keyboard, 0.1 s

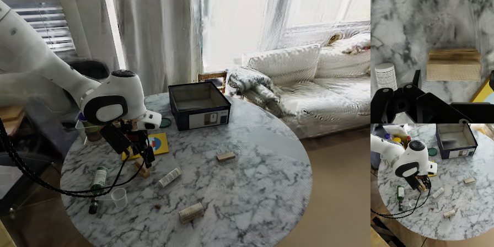R -173 545 545, -1 100 0, -65 0 76, 89. Camera 602, -1 57 82, 100 2 0

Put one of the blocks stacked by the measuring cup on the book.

> f3
